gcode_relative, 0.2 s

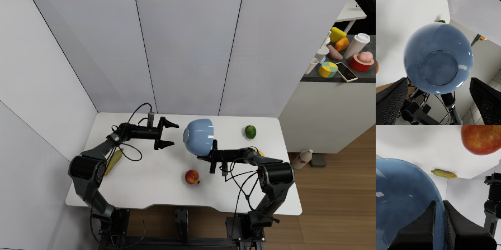R 278 -75 175, 15 90 -41, -99 10 -13, 9. L 346 54 259, 20 -90 -39, 55 -23 81, 86. Camera -170 -36 1091, 57 3 -82, 4 -100 0

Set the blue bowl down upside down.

T1 G91 G1 X0.0 Y0.0 Z0.0 A0.0 B0.0 C0.0 S0.0
T2 G91 G1 X0.6 Y0.4 Z-0.1
